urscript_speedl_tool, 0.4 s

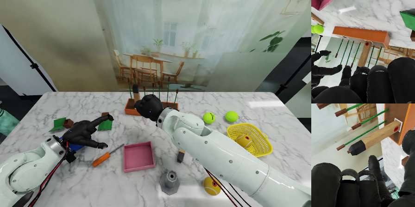R -34 438 390, -15 79 59, 75 48 -46, 55, tips -13 -109 204, -7 -177 194, -10 -130 105, 7 -131 92, 23 -123 99. L -205 485 267, 78 62 6, 5 -16 99, 94, tips -69 87 202, -64 205 188, -21 130 100, -12 126 85, 11 123 92. Camera 611, 0 74 68, 100 0 0

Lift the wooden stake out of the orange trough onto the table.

speedl(in_tool([-0.014, -0.061, 0.013, -0.08, 0.42, -0.54]), a=5) # right
rq_move(120) # right
set_thumb([0.007, -0.007, -0.001]) # right
set_index([0.004, 0.007, -0.002]) # right
set_middle([0.000, 0.000, 0.000]) # right
set_ring([0.000, 0.000, 0.000]) # right
set_little([0.000, 0.000, 0.000]) # right
speedl(in_tool([0.000, 0.000, 0.000, 0.00, 0.00, 0.00]), a=5) # left
rq_move(0) # left
set_thumb([0.000, 0.000, 0.000]) # left
set_index([0.000, 0.000, 0.000]) # left
set_middle([0.000, 0.000, 0.000]) # left
set_ring([0.000, 0.000, 0.000]) # left
set_little([0.000, 0.000, 0.000]) # left
